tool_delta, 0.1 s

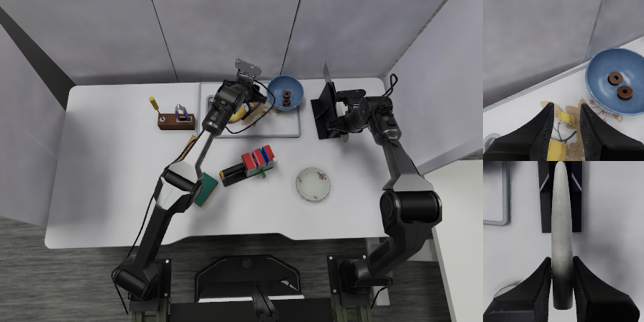R 323 862 379, -1 98 19, 99 -1 12, 19. L 35 857 521, 30 73 61, 90 1 -44, 25. Camera 998, 0 95 30, 100 0 0

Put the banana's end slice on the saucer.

R500501498499500500481 L500500500500500500499
